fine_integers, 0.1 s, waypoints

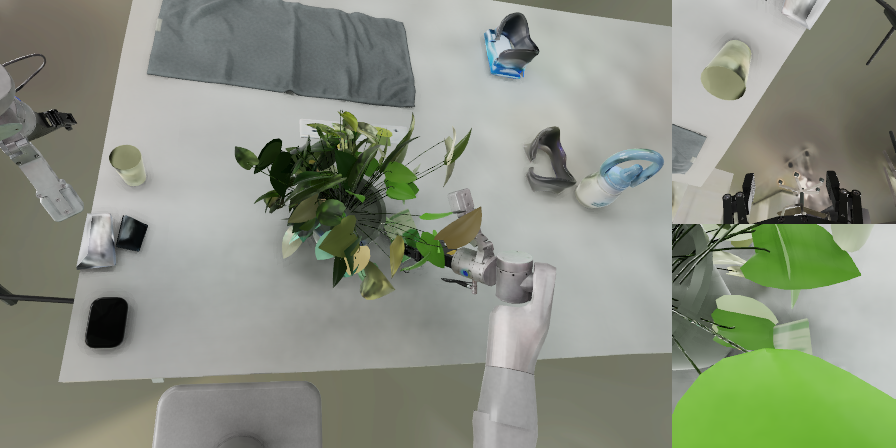R 470 -382 42, 53 40 -75, 37 -90 -22, 41. L 597 331 215, 45 16 -88, -50 86 -10, 69. Camera 153 -17 874, 39 -20 -90, -6 -98 19
46959,-38198,4172,-26284,-4042,-8856,4121,59663,33112,21501,-7235,25475,444,6946

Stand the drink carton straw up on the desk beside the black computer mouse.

47240,-38370,6586,-26349,-4201,-8947,3412,59676,33082,21401,-7190,25427,481,6958
